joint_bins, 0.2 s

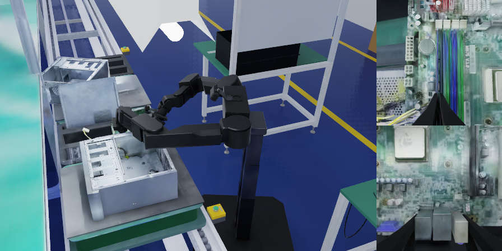R joints -60 49 72 -123 -78 -52 56, 542 -163 25, 48 29 -83, 31 -94 -15, 53. L joints 88 -6 -93 54 79 -24 -62, 703 -54 58, 24 -27 -93, -95 -28 -16, 3. Torso joints 100. Base. Camera 267 1495 1177, 4 -82 -56, -100 -5 0

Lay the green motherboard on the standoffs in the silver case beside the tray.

127 128 128 128 128 127 129 29 129 128 128 128 128 128 127 0 128 128 128 128
